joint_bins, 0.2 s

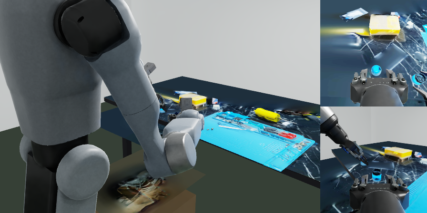R joints -37 79 -5 70 15 -8 -22, 621 96 16, 61 73 -30, 77 -64 0, 53. L joints 8 -47 38 -84 -98 33 -44, 652 220 15, 59 -2 -81, -4 -100 0, 58. Camera -352 -703 511, 69 64 -33, 68 -73 0

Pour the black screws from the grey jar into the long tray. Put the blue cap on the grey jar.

129 128 128 127 128 128 128 129 124 129 135 128 125 125 129 143
